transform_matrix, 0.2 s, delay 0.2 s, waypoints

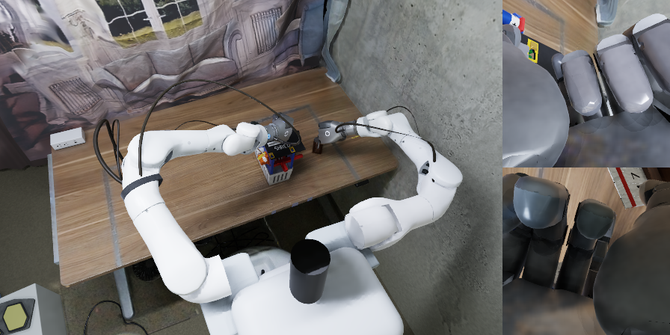R 536 -442 116, 56 -33 -76, -52 -85 -1, 28, tips -49 -147 232, -47 -185 231, -8 -128 156, 13 -124 144, 20 -139 139. L 550 -203 269, 88 -8 -46, -9 -100 1, 38, tips -56 148 226, -54 193 226, -16 144 139, 0 148 130, 17 150 126. Camera -195 170 1238, 52 -19 -83, -34 -94 0
right matrix: 0.647 -0.520 0.557 0.536 -0.401 -0.854 -0.332 -0.442 0.648 -0.009 -0.761 0.116; gripper: 0.028; thumb: -0.049 -0.147 0.232; index: -0.047 -0.185 0.231; middle: -0.008 -0.128 0.156; ring: 0.013 -0.124 0.144; little: 0.020 -0.139 0.139
left matrix: 0.458 -0.092 0.884 0.550 -0.037 -0.996 -0.085 -0.203 0.888 0.006 -0.459 0.269; gripper: 0.038; thumb: -0.056 0.148 0.226; index: -0.054 0.193 0.226; middle: -0.016 0.144 0.139; ring: 0.000 0.148 0.130; little: 0.017 0.150 0.126

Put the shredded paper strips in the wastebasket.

right matrix: 0.649 -0.520 0.556 0.554 -0.401 -0.854 -0.331 -0.434 0.647 -0.008 -0.762 0.100; gripper: 0.029
left matrix: 0.456 -0.106 0.884 0.550 -0.045 -0.994 -0.096 -0.204 0.889 0.004 -0.458 0.269; gripper: 0.040; thumb: -0.056 0.149 0.226; little: 0.017 0.150 0.127
